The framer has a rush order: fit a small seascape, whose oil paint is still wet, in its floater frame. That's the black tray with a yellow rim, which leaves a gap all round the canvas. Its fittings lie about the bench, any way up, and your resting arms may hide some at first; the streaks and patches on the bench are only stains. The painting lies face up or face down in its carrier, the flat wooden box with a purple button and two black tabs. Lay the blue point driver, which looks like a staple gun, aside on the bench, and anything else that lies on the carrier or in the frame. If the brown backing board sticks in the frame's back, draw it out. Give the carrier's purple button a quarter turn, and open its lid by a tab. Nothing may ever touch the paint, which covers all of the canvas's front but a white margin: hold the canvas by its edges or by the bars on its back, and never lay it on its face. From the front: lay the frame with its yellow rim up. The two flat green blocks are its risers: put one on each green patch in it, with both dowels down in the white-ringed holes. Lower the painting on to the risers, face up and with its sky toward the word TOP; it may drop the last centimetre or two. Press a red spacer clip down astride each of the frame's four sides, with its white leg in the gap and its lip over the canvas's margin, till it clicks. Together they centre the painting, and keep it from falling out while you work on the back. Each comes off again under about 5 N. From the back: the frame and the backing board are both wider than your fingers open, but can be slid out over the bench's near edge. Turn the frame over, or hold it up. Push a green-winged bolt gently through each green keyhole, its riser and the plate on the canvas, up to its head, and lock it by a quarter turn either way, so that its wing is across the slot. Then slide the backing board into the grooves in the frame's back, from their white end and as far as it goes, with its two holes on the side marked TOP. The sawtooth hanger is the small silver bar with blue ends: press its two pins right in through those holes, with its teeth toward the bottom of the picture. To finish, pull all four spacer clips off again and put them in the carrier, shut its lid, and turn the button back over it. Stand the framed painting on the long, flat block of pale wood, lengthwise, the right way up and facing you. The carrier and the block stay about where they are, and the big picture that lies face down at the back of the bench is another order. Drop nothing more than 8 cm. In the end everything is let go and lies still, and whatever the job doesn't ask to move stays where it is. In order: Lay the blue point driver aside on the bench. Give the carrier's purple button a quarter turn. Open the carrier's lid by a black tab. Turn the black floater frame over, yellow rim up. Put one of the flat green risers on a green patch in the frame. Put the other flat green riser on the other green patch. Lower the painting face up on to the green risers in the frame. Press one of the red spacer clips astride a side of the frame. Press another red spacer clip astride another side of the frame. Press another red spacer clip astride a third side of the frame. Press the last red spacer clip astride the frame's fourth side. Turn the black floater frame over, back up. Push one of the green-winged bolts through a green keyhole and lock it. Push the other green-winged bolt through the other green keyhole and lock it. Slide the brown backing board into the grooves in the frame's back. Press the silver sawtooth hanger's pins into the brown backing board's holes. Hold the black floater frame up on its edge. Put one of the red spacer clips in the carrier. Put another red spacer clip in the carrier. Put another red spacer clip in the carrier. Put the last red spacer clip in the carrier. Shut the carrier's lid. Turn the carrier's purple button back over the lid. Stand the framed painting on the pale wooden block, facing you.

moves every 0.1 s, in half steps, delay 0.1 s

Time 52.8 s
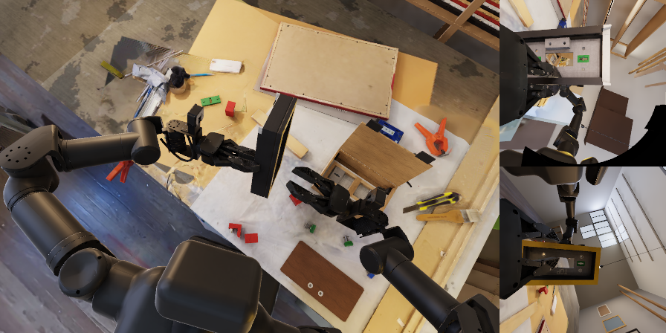C574 R524677296414478546538533587042e603646199 L508674302593492464464464414018e372657291

R487498491496498508500e500504502
hold
hold
hold
